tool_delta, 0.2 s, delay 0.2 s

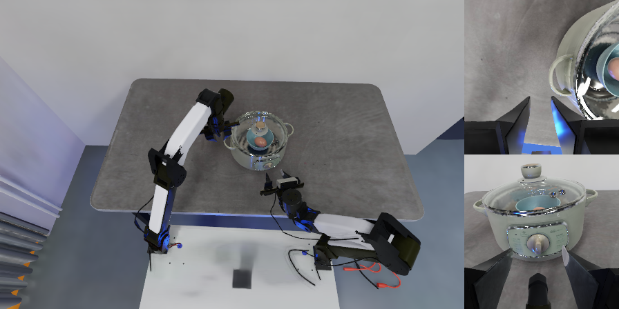R 160 868 421, -24 29 92, 97 12 22, 60. L -54 809 547, 6 100 7, 97 -8 23, 25. Camera 987, -1 86 51, 100 1 0

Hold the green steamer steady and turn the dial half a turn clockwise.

R490503500499496498501 L507491493500501497501
